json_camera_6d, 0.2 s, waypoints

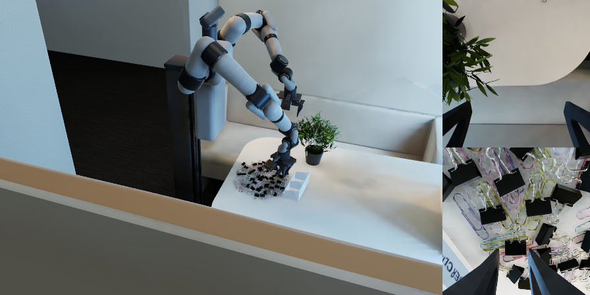R 275 119 1997, 0 83 56, -68 -41 61, 27. L 310 -163 2052, -1 81 59, -95 -19 24, 89. Base. Camera 1248, 0 -83 -56
{"right": {"position": [0.275, 0.119, 1.997], "rotation": [-0.737, 0.381, -0.558, -0.676, -0.411, 0.612], "gripper": 0.027}, "left": {"position": [0.310, -0.163, 2.052], "rotation": [-0.308, 0.557, -0.771, -0.951, -0.191, 0.242], "gripper": 0.089}, "base": [0.000, 0.000, 0.000]}

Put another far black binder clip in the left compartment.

{"right": {"position": [0.274, 0.123, 2.000], "rotation": [-0.741, 0.378, -0.556, -0.672, -0.414, 0.614], "gripper": 0.027}, "left": {"position": [0.310, -0.163, 2.052], "rotation": [-0.308, 0.557, -0.771, -0.951, -0.191, 0.242], "gripper": 0.089}, "base": [-0.001, 0.000, 0.001]}
